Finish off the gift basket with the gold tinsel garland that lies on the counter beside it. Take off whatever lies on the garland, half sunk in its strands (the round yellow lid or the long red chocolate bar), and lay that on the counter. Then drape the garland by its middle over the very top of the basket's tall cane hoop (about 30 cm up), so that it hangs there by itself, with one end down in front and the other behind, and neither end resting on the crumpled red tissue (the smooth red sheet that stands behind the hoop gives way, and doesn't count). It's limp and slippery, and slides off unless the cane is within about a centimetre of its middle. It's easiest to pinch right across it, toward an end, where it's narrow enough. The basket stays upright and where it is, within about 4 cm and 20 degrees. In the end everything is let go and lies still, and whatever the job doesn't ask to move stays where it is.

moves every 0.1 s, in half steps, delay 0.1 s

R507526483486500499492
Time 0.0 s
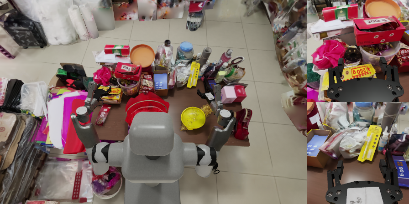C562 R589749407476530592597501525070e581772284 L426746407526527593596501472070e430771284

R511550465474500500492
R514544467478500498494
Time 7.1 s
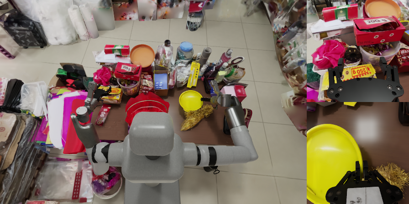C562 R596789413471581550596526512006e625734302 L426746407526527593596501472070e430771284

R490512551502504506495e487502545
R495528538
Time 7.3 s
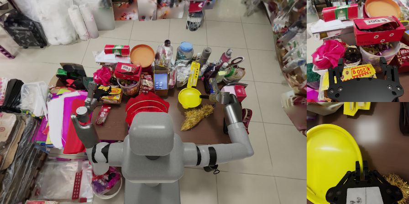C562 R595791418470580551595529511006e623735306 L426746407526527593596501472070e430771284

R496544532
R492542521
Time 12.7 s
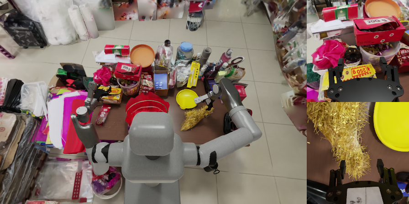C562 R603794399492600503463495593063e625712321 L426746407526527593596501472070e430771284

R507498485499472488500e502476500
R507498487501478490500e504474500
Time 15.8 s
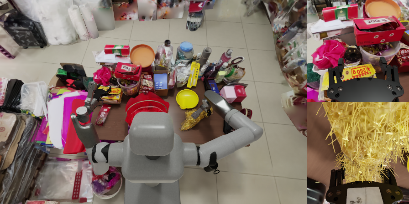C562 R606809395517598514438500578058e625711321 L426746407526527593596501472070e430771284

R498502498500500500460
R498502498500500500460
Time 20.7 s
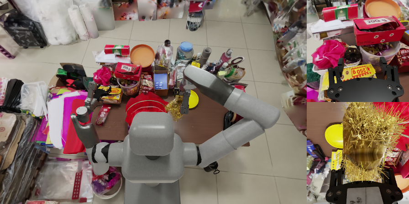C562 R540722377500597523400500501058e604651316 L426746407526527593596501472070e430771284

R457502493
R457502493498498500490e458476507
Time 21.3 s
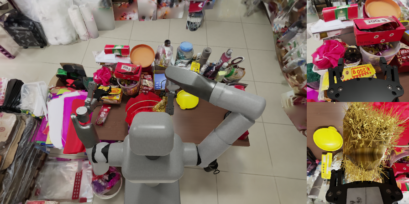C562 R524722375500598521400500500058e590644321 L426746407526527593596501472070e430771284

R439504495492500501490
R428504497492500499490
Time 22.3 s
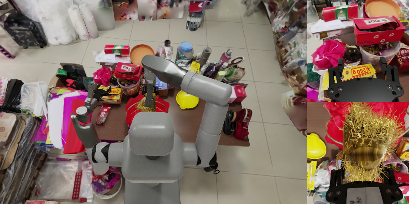C562 R499727383500600504400500500058e563648336 L426746407526527593596501472070e430771284

R488542551486502501490e455538537
R497534538490502499490
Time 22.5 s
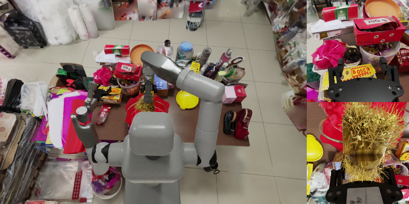C562 R497731388499600499400499500058e559651340 L426746407526527593596501472070e430771284

R498534526490500499490
R498534522490500499490
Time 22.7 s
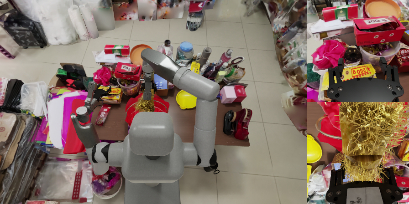C562 R497734391500600496400500500058e556655343 L426746407526527593596501472070e430771284

R500536520492502499490
R499524512
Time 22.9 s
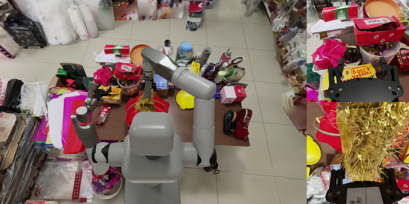C562 R497737393500600493400500500058e555658345 L426746407526527593596501472070e430771284

R500520506494500500490
R500520504494500500490
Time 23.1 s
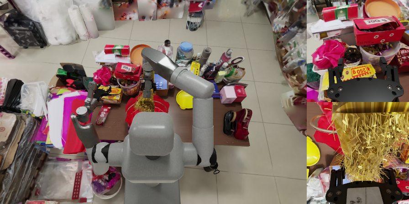C562 R496739394500600492400500500058e554660346 L426746407526527593596501472070e430771284

R500522502
R500518502496500498490
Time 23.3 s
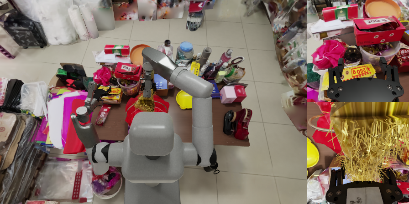C562 R496741394499600490400500500058e553661347 L426746407526527593596501472070e430771284

R500516502
R502516504496500498490
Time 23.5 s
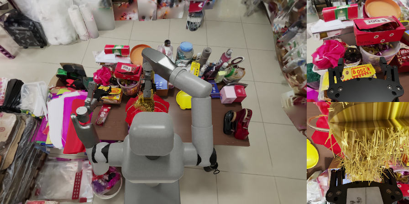C562 R496742394500599489400500500058e552662348 L426746407526527593596501472070e430771284

R500516502
R502512502498500500490
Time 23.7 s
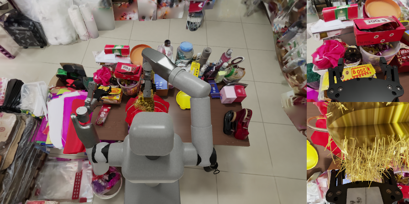C562 R496743395500599488400500500058e552663348 L426746407526527593596501472070e430771284

R500506500
hold
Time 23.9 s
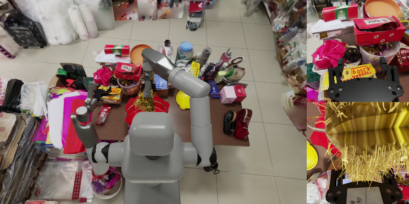C562 R496744395500599487400500500058e551663348 L426746407526527593596501472070e430771284

hold
hold
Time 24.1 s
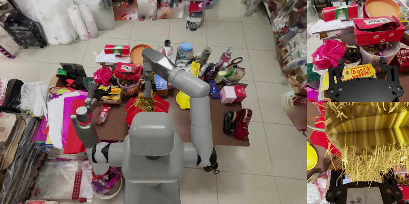C562 R496744395500599487400500500058e551663348 L426746407526527593596501472070e430771284

hold
hold
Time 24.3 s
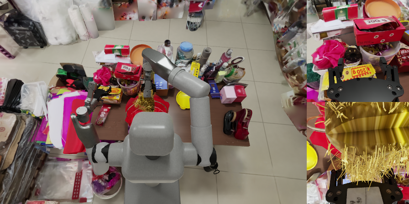C562 R496744395500599487400500500058e551664348 L426746407526527593596501472070e430771284

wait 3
R502500500500500500514
R502500500500500500513
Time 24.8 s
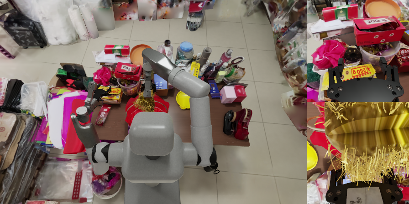C562 R496744395500599487400500500058e551664349 L426746407526527593596501472070e430771284

R500500500500500500511
hold
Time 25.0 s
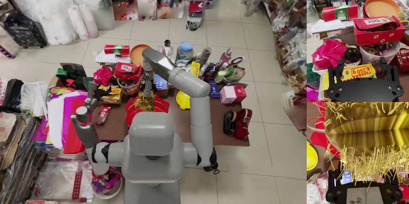C562 R497744395500599487400500500069e552664349 L426746407526527593596501472070e430771284

hold
hold
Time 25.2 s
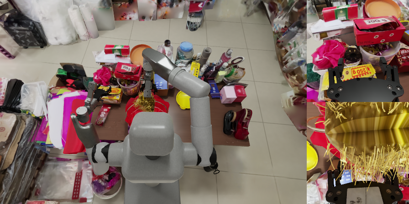C562 R497744395500599487400500500069e552664349 L426746407526527593596501472070e430771284

hold
R500462504512506497500
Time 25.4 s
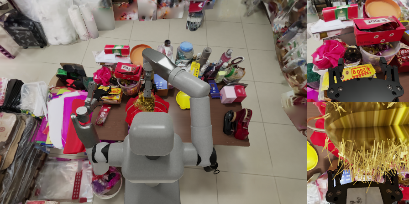C562 R497744395500599487400500500069e552663348 L426746407526527593596501472070e430771284

R501424510526512496500
R513404515530512498500
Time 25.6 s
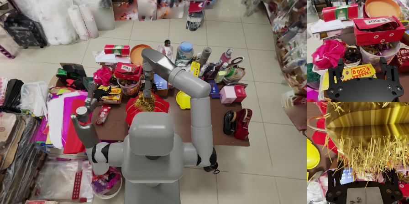C562 R497738396501600495400501505069e552658345 L426746407526527593596501472070e430771284

R529408512526510498500e541446457
R549416510522508498500e553454460
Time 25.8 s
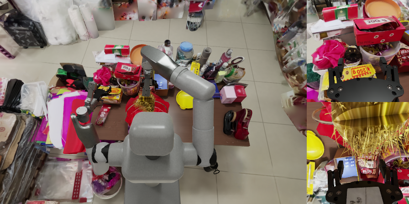C562 R500728397502600505400502509069e556652340 L426746407526527593596501472070e430771284

R559420506518506501500
R565420507518508501500
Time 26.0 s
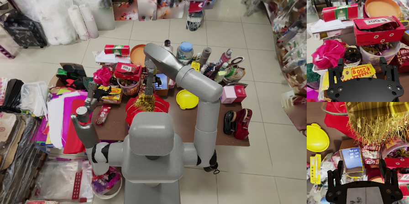C562 R506720398503599511401501510069e561648336 L426746407526527593596501472070e430771284

R567420509518508501500
R540452505510506499500
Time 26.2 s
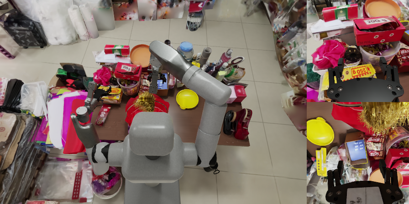C562 R512712399503598518401500513069e566645332 L426746407526527593596501472070e430771284

R512484501
R500500500
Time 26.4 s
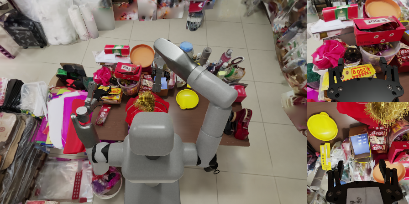C562 R514710399503598519401500514069e567644330 L426746407526527593596501472070e430771284

hold
hold
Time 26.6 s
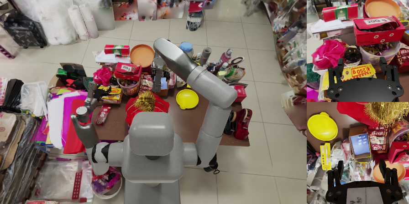C562 R514710399503598519401500514069e567644330 L426746407526527593596501472070e430771284

hold
hold
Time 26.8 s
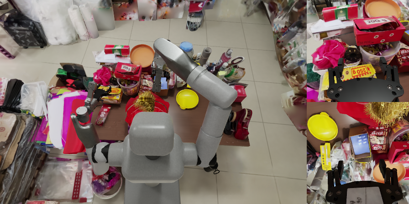C562 R514710399503598519401501514069e567644330 L426746407526527593596501472070e430771284

hold
hold
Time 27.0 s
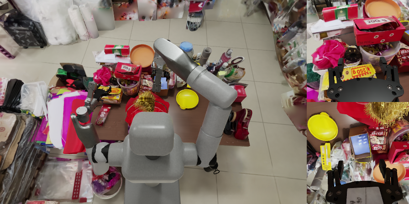C562 R514710399503598519401501514069e567644330 L426746407526527593596501472070e430771284

hold
hold
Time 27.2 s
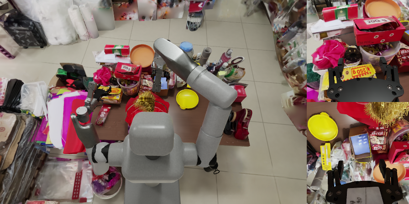C562 R514710399503598519401501515069e567644330 L426746407526527593596501472070e430771284

hold
hold
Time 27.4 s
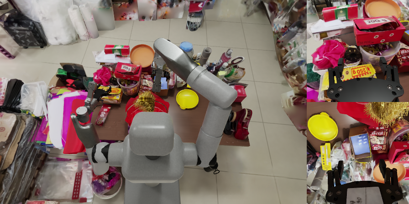C562 R514710399503598519401501515069e567644330 L426746407526527593596501472070e430771284

hold
hold
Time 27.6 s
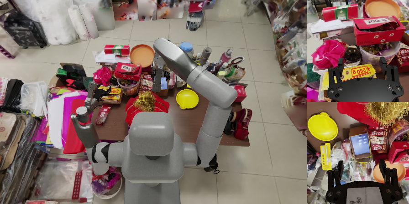C562 R514710399503598519401501515069e567644330 L426746407526527593596501472070e430771284

hold
hold
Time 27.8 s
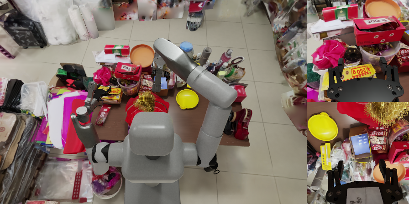C562 R514710399503598519401501515069e567644330 L426746407526527593596501472070e430771284

done
